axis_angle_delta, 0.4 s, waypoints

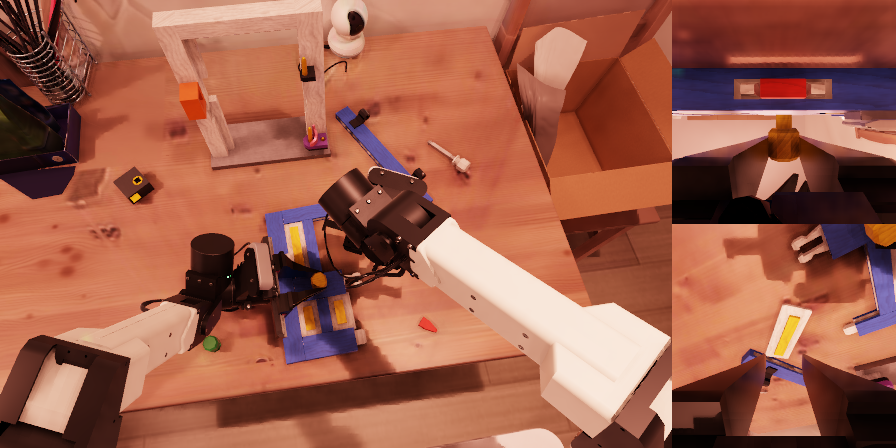R 386 -117 125, 36 -14 -92, 44 90 3, 29. L 359 -8 42, 4 -94 -34, 100 4 0, 26. Camera 152 -4 752, 40 -7 -91, -16 -99 0

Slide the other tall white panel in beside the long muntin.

right position: 4.5 -1.2 -1.8; rotation: 0.20 0.64 -0.74 9.0; gripper: 3.0
left position: 0.1 0.5 -1.6; rotation: 0.72 0.41 0.57 3.9; gripper: 0.0
